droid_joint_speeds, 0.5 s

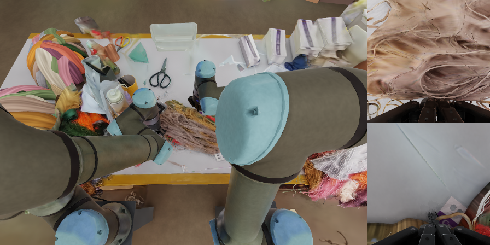R joints 97 -61 114 -143 -90 218, 520 -74 25, 0 0 -100, -49 -87 0, 0. L joints 52 -74 136 -153 -90 178, 393 143 24, 0 0 -100, -58 -81 0, 0. Camera 78 7 813, 42 0 -91, 0 -100 0

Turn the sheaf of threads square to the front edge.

[-0.08, -0.08, 0.14, -0.06, 0.00, 0.26, 1.00, 0.04, 0.07, -0.12, 0.04, 0.00, 0.39, 1.00]
